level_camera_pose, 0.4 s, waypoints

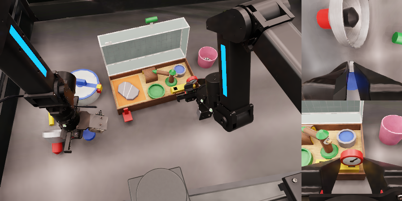R 144 638 420, -25 57 79, 96 2 29, 37. L -227 664 246, -1 100 -2, 0 2 100, 8. Camera 713, 0 88 48, 100 0 0
R536659355475557579596502529037 L443666311499600498500502600008

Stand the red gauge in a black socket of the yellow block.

R536660355475557579596502529000 L446664312504600500502500600000
